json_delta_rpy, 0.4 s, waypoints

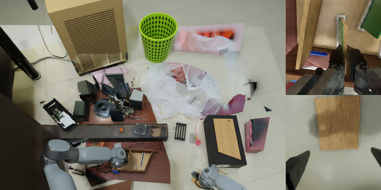R 232 -362 36, 0 0 -100, -71 -70 0, 94. L 326 155 65, 0 1 -100, 16 -99 -1, 6. Camera 74 -16 1528, 48 3 -88, 2 -100 -2

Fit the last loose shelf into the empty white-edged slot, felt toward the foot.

{"right": {"position": {"x": 2.0, "y": -1.9, "z": -38.0}, "rotation": {"roll": 0.3, "pitch": 0.1, "yaw": 0.3}, "grip": 0.89}, "left": {"position": {"x": -0.7, "y": 0.4, "z": -0.5}, "rotation": {"roll": -0.3, "pitch": 0.3, "yaw": 0.1}, "grip": 0.26}}
